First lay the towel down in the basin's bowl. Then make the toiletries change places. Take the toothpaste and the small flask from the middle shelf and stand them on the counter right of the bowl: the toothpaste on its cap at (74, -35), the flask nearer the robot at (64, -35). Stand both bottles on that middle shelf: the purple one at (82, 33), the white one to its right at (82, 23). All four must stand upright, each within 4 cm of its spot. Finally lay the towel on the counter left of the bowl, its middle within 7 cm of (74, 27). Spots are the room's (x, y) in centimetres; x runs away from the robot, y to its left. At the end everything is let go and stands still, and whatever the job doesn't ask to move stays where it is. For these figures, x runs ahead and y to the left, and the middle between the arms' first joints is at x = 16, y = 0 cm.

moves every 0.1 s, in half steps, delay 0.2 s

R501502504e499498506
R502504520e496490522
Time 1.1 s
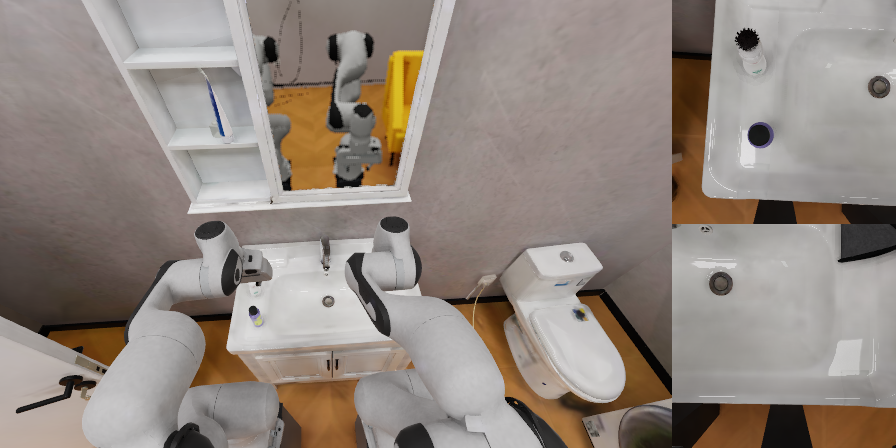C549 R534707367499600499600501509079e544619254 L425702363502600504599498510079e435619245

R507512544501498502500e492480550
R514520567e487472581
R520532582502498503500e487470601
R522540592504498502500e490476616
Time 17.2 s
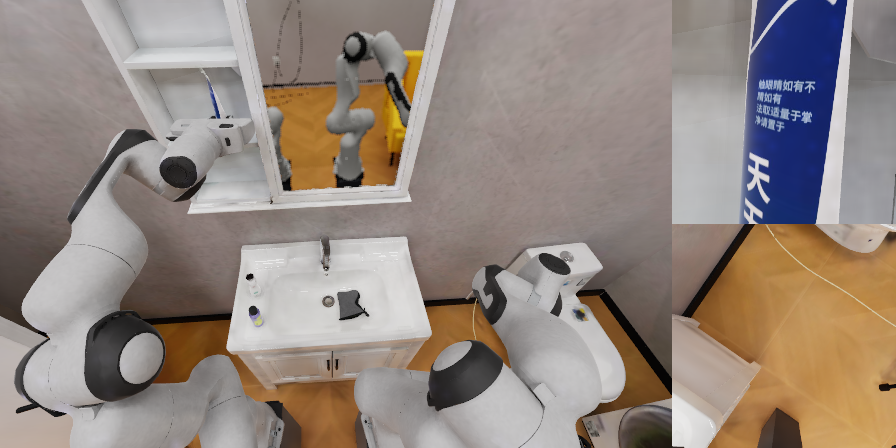C549 R628717345500600500562500422078e555616264 L420601437500514599600500500032e405617283

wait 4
L499498488
L498496474
L499496447
L497498431
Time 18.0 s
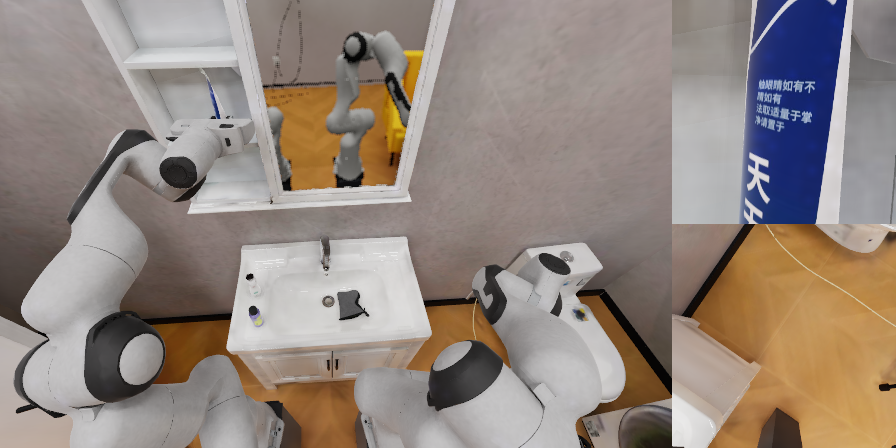C549 R628717345500600500562500422078e555616264 L420601436500514599600500500032e405617281

L507502424500502500490
L513506429498506501490
L535512443496510501490
L548516453494512499490
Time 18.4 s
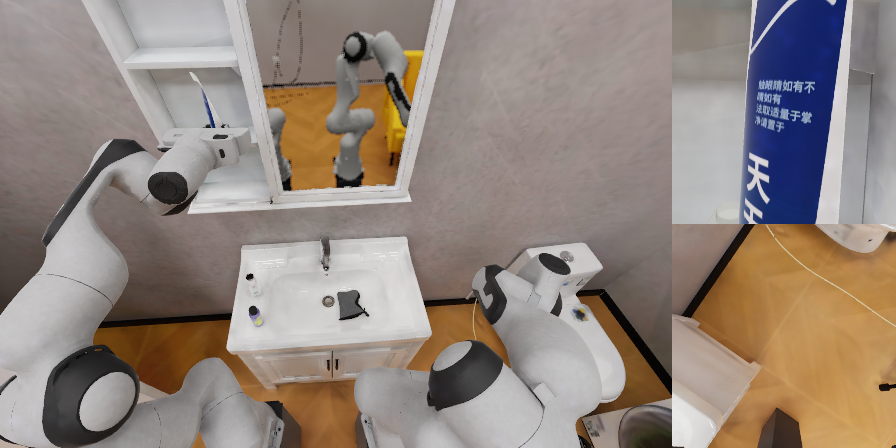C549 R628717345500600500562500422078e555616264 L421600423501514599600500499032e400620271

L562518473494508499490
L565516485
L565514495498496501490
L566516499498492501490
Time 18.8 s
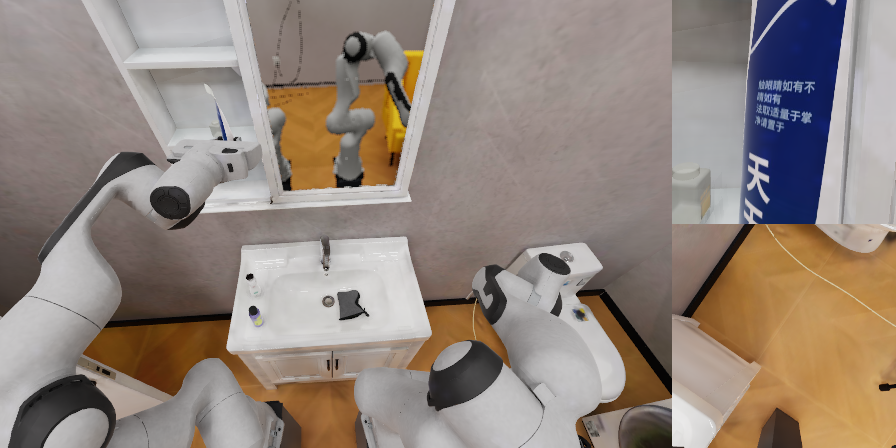C549 R628717345500600500562500422078e555616264 L431604415508517598600500492032e396622264

L564518503500490500490
L564516503500490500490
L561520503500490500490
L561520503500490500490
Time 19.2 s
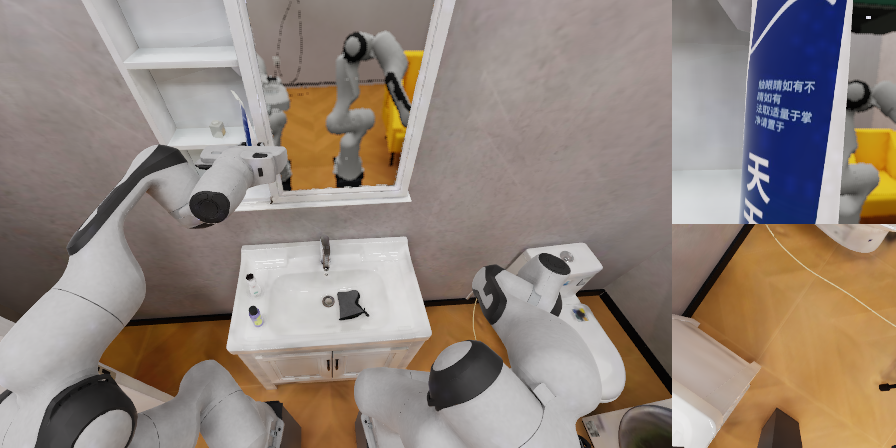C549 R628717345500600500562500422078e555616264 L446608415504519598600500496032e404619265

L561522503503490500490
L560524504503492500490
L560526504502492499490
L557526503502494499490
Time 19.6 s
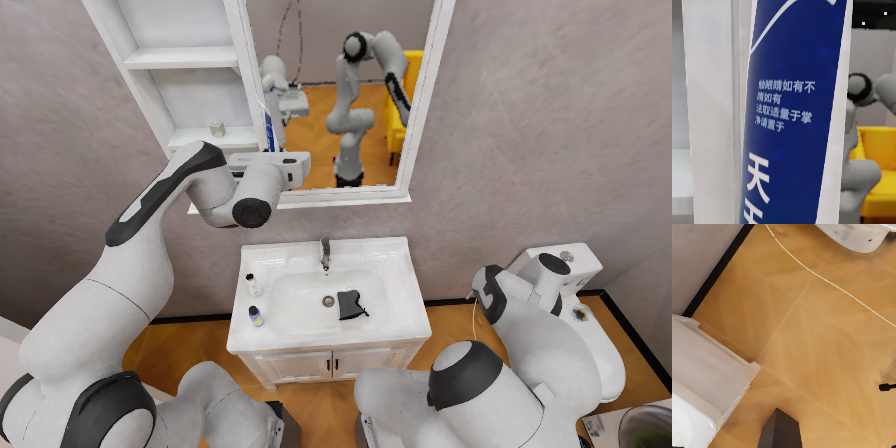C549 R628717345500600500562500422078e555616264 L459614416497520598600500503032e411616267

L557530503503494500490
L558532505503494500490
L557532503500494500490
L557532503500494500490
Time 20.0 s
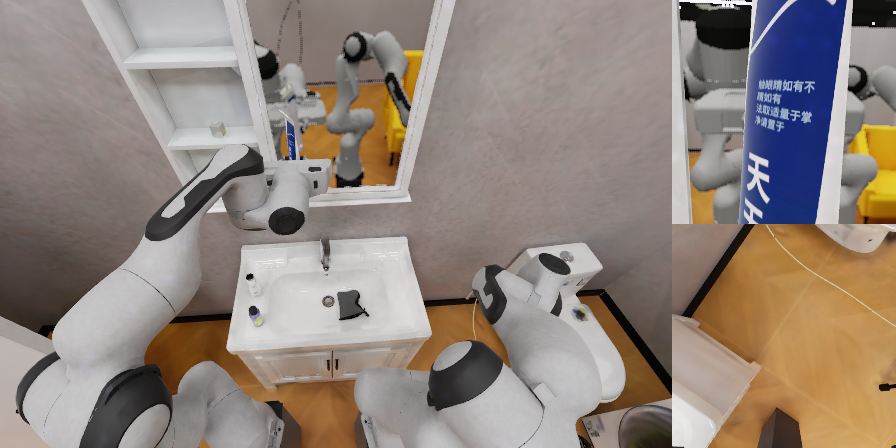C549 R628717345500600500562500422078e555616264 L471621417493520598600500507032e416614270

L552532504
L554536506503496500490
L554536506
L551536505504496499490
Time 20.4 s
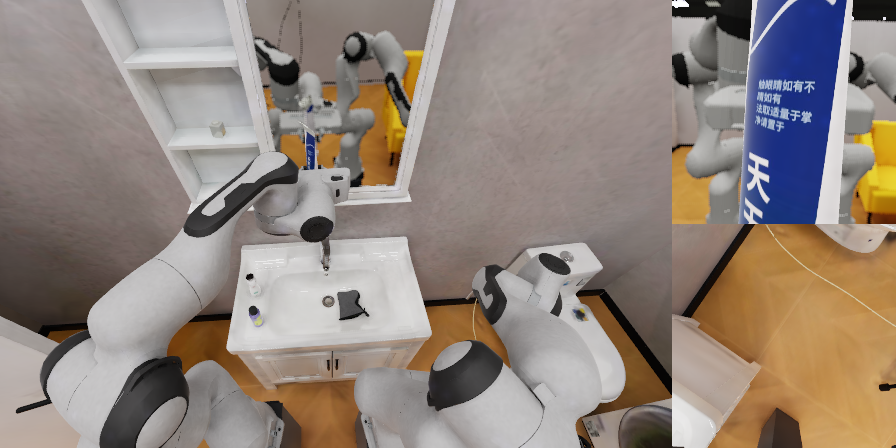C549 R628717345500600500562500422078e555616264 L483630418490521597599500510032e422613275

L551538505
L551540505
L551542505
L546540506503498500490
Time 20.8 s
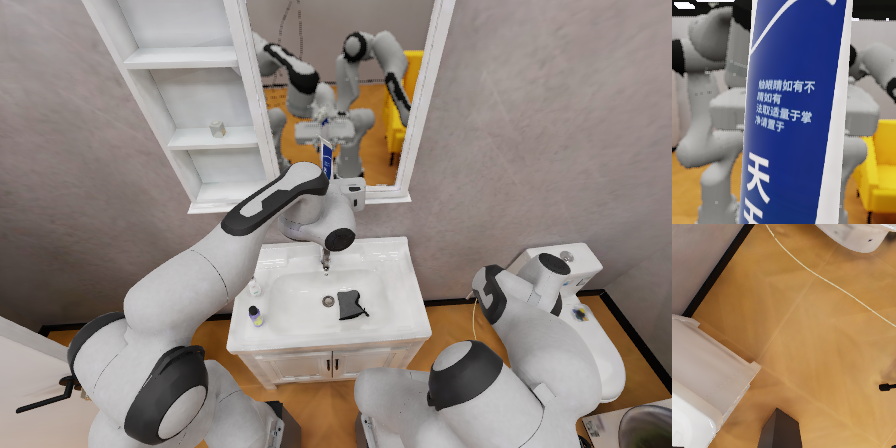C549 R628717345500600500562500422078e555616264 L494639419488520597599500512032e428612280

L546542506
L546542506
L546544506
L544544506
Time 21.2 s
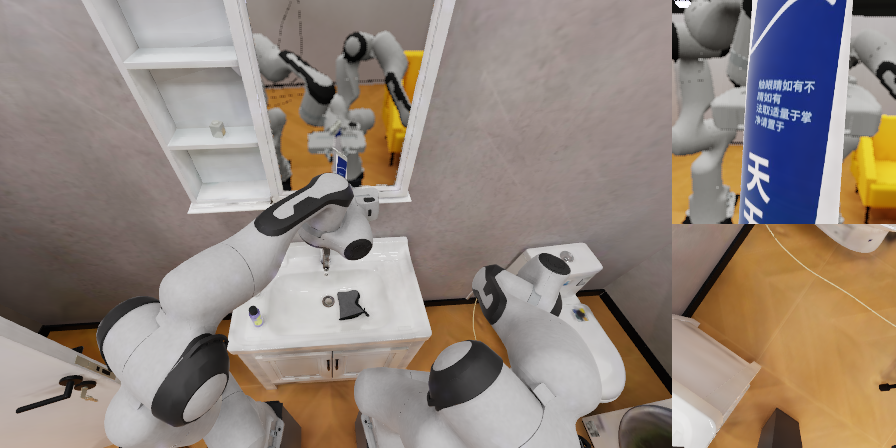C549 R628717345500600500562500422078e555616264 L503650419488520597599501513032e435613286

L544546506
L544546506504500499490
L542548507
L542548507504502499490
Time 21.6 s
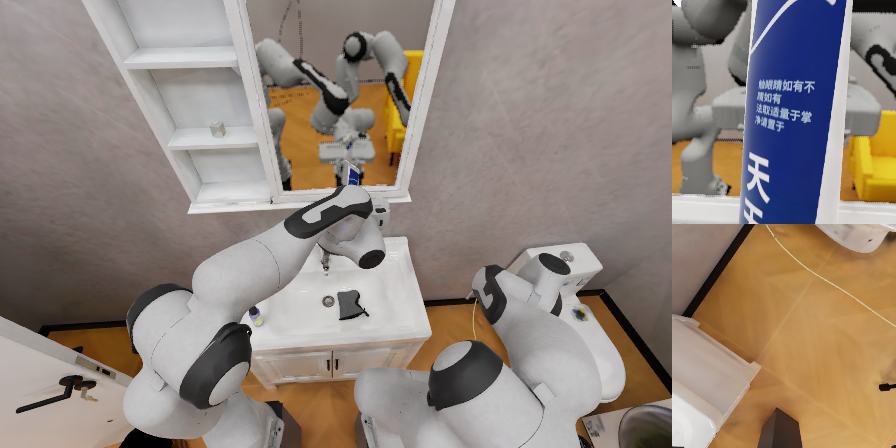C549 R628717345500600500562500422078e555616264 L512662420487520597599501513032e442614291

L540548508
L539548506506502501490
L539548506506502501490
L541550505504504499490
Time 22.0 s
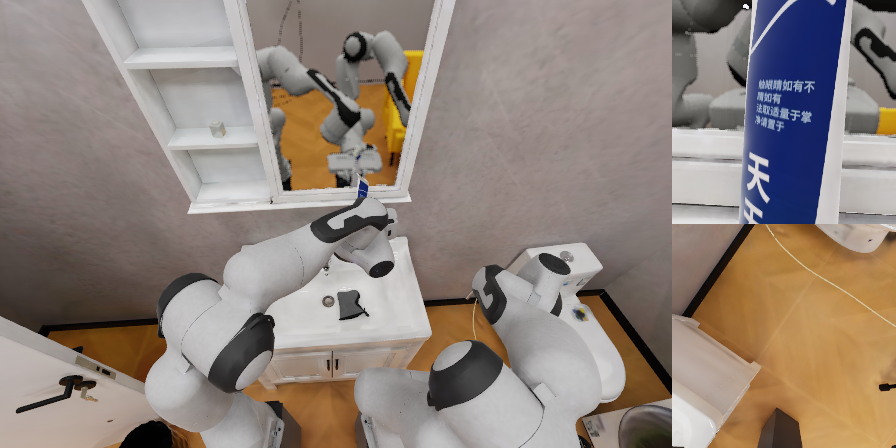C549 R628717345500600500562500422078e555616264 L520674421488519597599501512032e450616297

L539550506
L537548507504504499490
L539550506504504499490
L539552506504504499490
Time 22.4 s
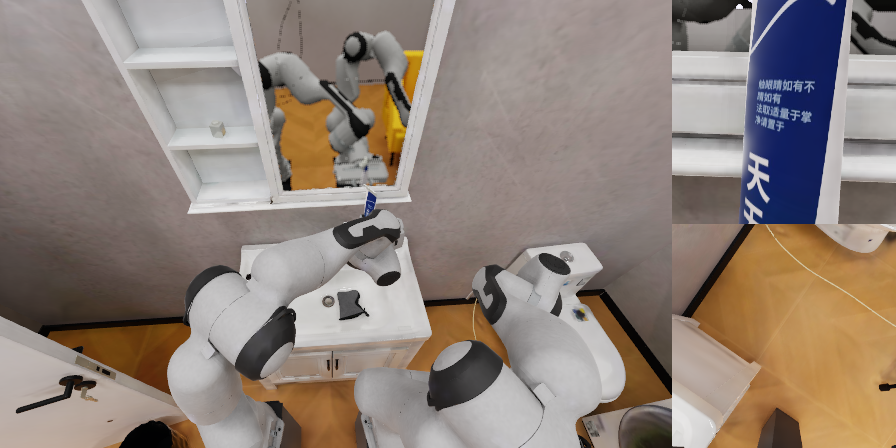C549 R628717345500600500562500422078e555616264 L528686422490518598599501510032e458620303

L537550507
L537550507504502499490
L537550507504504499490
L537552507504504499490
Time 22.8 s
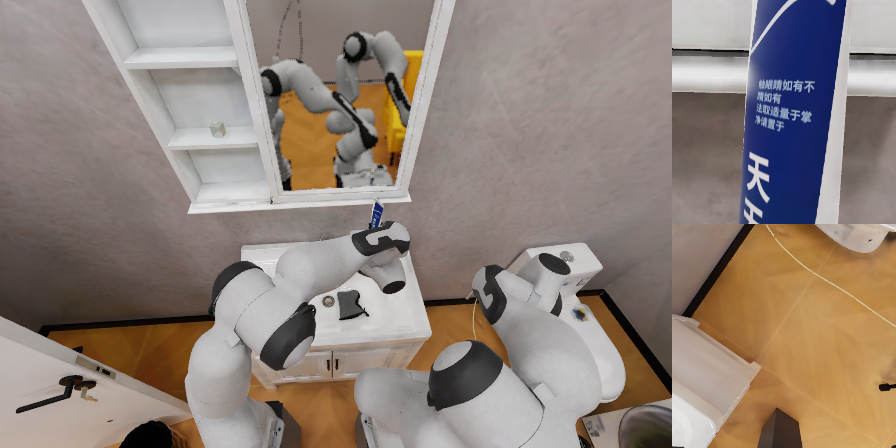C549 R628717345500600500562500422078e555616264 L535699423492518598600501508032e466626308

L537550507504504499490
L540550508504504499490
L539550509504506499490
L537552510504506499490
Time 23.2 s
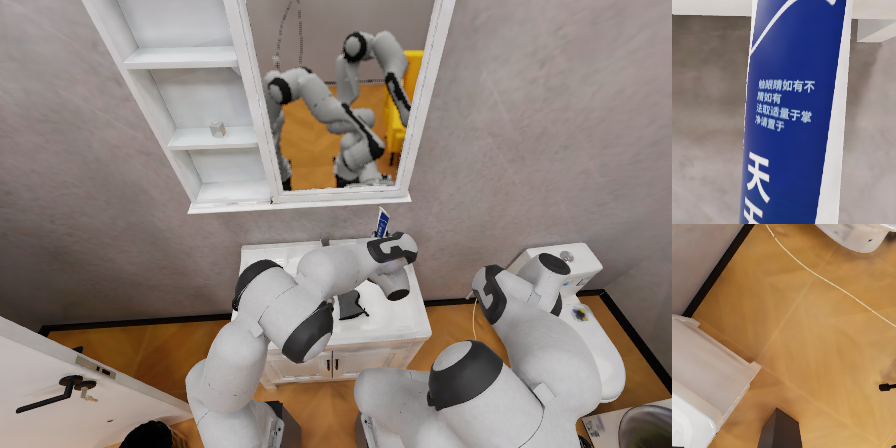C549 R628717345500600500562500422078e555616264 L541712424494517598600501506032e474632313

L536552509504504499490
L537552507504504499490
L539552509504506499490
L535552511504506499490
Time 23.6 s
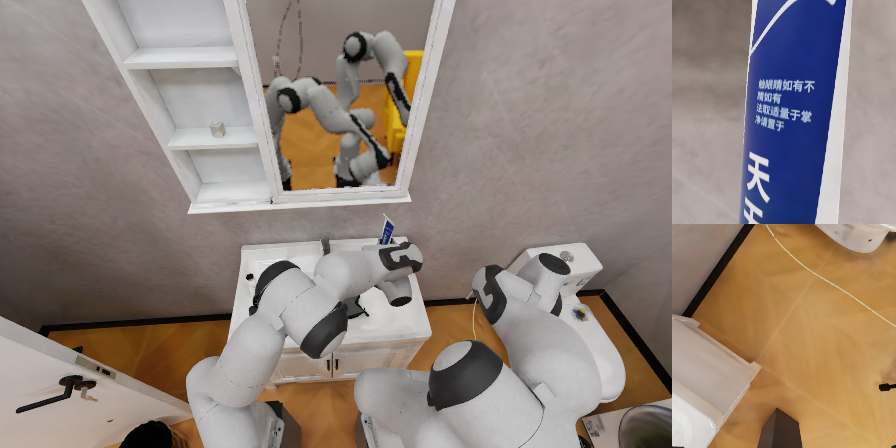C549 R628717345500600500562500422078e555616264 L548725425496516599600500504032e481641317

L534552513503506500490
L537552510503506500490
L538552512503506498490
L537552513503506498490
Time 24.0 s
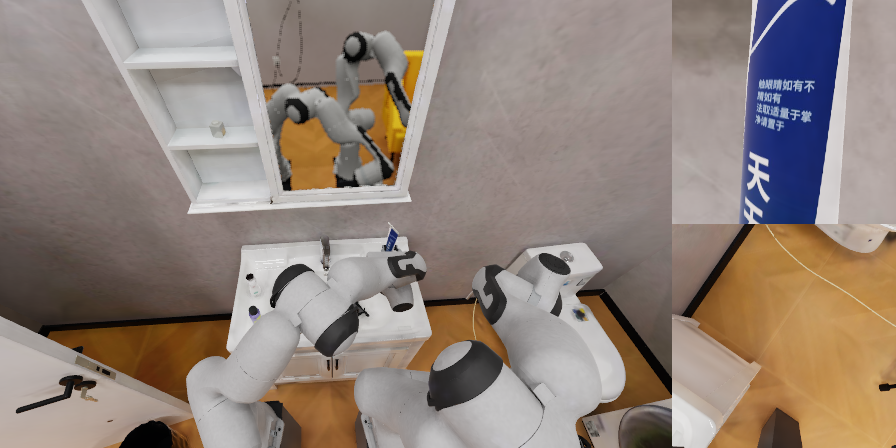C549 R628717345500600500562500422078e555616264 L554738427500515599600501500032e487651321

L535554514503506500490
L534554513503508500490
L534554513503508498490
L532556514503506498490
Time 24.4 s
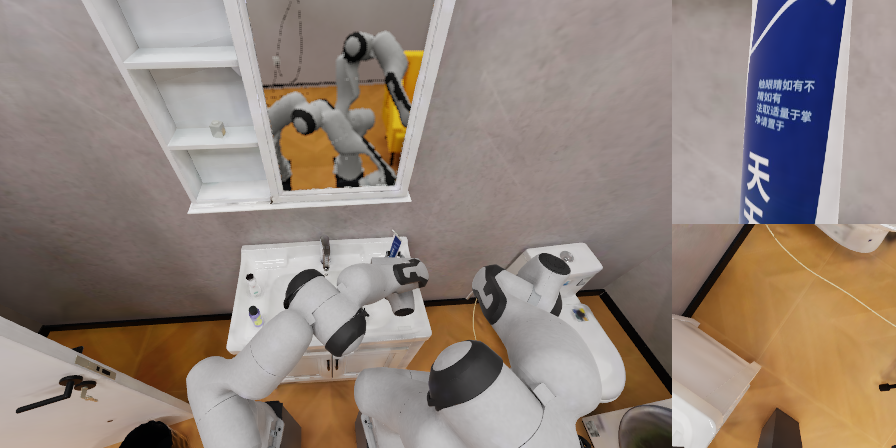C549 R628717345500600500562500422078e555616264 L560751429503515599600501497032e492663324

L521530509
L517524507
L512522503502504499490
L514534505
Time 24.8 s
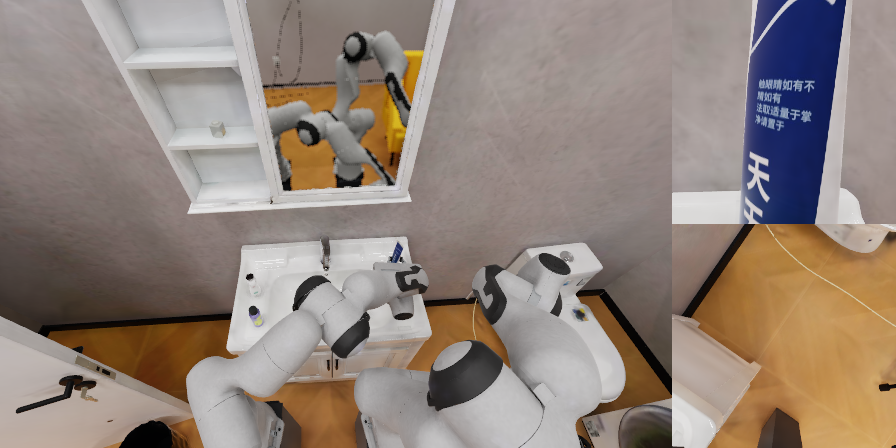C549 R628717345500600500562500422078e555616264 L563762431505515599600500494032e495674327

L511522505
L511506505
L510504503
L507514500
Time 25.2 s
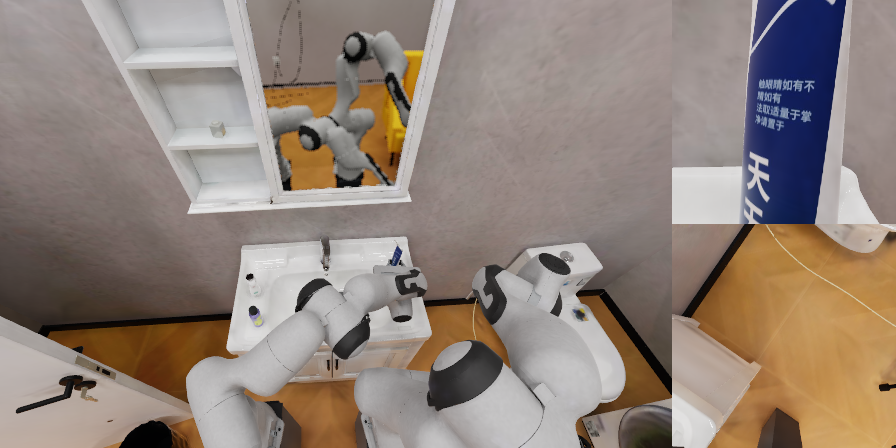C549 R628717345500600500562500422078e555616264 L564769431507515599600500493032e496680328

L507512503
L508504501
L508502501
L508506501
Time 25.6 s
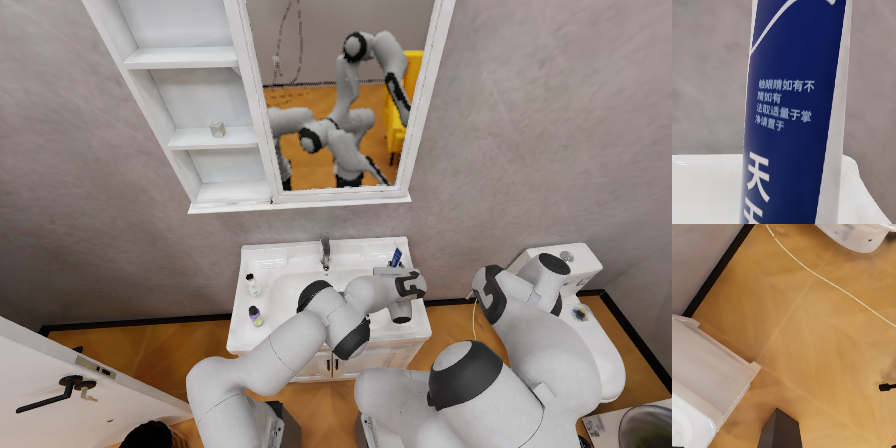C549 R628717345500600500562500422078e555616264 L564773431507515599600500493032e496683328

L508506501
L507498503
L507492503
L507490503
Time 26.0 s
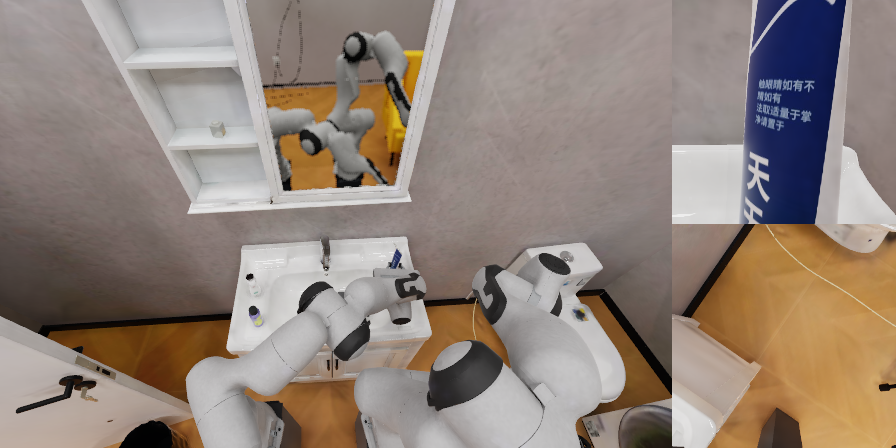C549 R628717345500600500562500422078e555616264 L564775431507515599600500493032e496685328

L507490500
L507492500
L507492500
L507490500
L507490500
L507494500
L507498500
L506502501
L508504501
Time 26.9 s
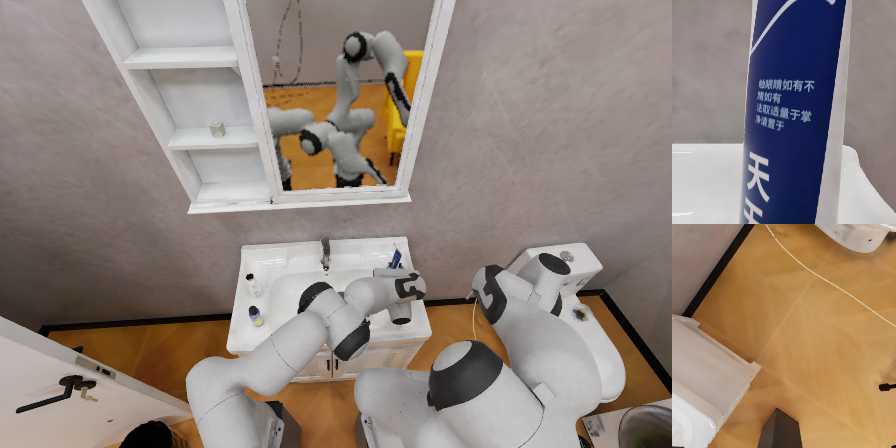C549 R628717345500600500562500422078e555616264 L564776431507515599600500493032e496685328

L500500500500500500490
hold
hold
hold
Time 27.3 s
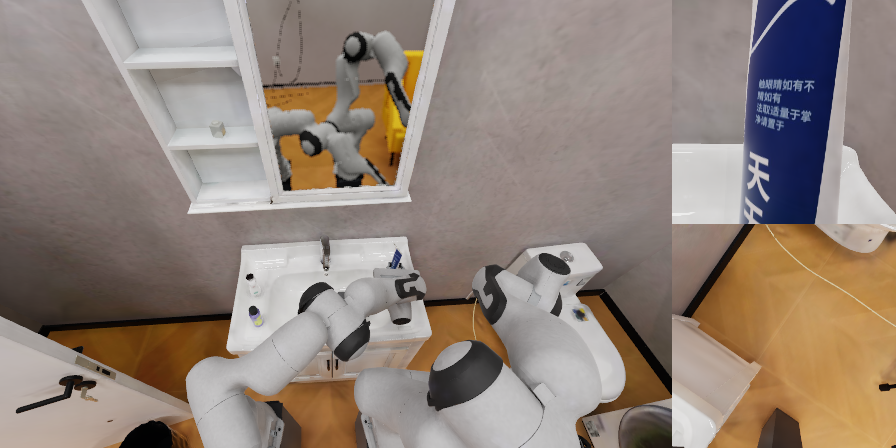C549 R628717345500600500562500422078e555616264 L565776432506514599600500494032e496686328

L502500499500500500532
L502498499500500500532
L503498498500500500531
L507494500503502500512
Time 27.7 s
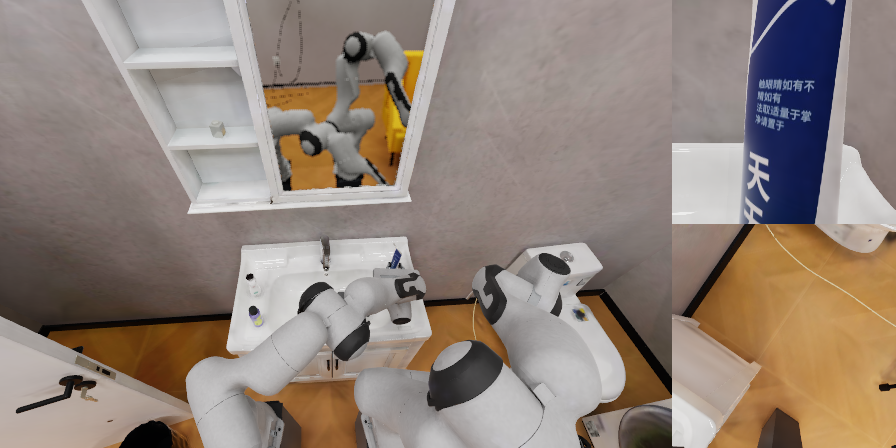C549 R628717345500600500562500422078e555616264 L564776432506515599600500494042e496686328

L507492500
L506492501
L506492501
L507492500
L507492500
L504494499
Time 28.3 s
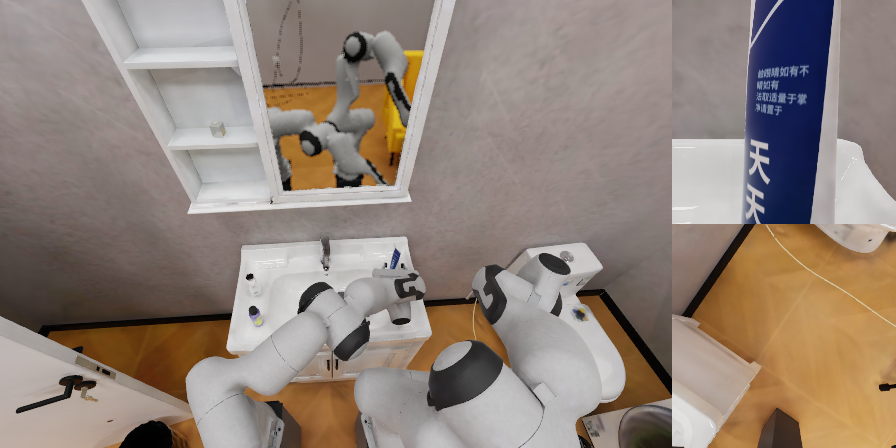C549 R628717345500600500562500422078e555616264 L564777431506515599600500494064e496686328

L503496500
L503496500
L504496499
L504496499
L504496499
L503496500
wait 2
